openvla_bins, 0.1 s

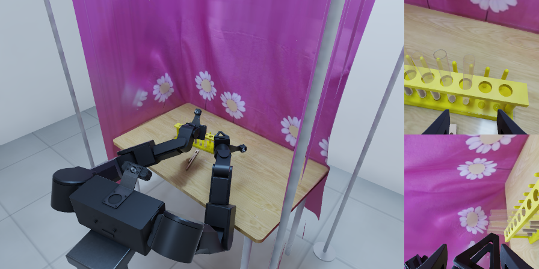R 83 12 1324, -3 -57 82, 0 82 57, 44. L -4 -20 1426, 34 -7 94, 92 20 -32, 39. Base. Camera 958, 0 -83 -56

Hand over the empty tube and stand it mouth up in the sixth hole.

128 128 128 128 128 128 113 126 128 127 128 129 129 103 128 128 128
